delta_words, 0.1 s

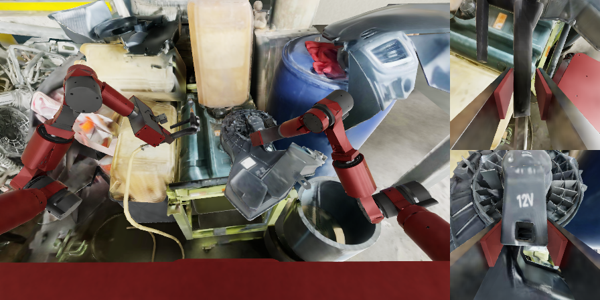R 141 517 516, -23 77 59, 93 0 36, 43. L -198 472 472, 42 88 23, 48 0 -88, 24. Base. Head 0 49. Camera 1294, -1 75 66, 100 1 0

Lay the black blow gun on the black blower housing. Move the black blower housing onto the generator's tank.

R left 27 down 2 away 39 cw 1 close 43 L right 0 tipaway 0 close 24 B500500500 E500499
